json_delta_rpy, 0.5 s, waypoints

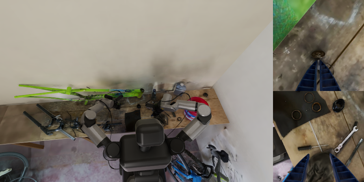R 329 -131 127, 11 28 -95, 93 -36 0, 45. L 495 199 14, 28 -33 -90, -77 -64 0, 5. Camera -99 45 1293, 51 -3 -86, -9 -100 -2

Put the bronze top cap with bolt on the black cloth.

{"left": {"position": {"x": -8.3, "y": 9.5, "z": 28.0}, "rotation": {"roll": -0.2, "pitch": -0.2, "yaw": 0.2}, "grip": 0.00}}
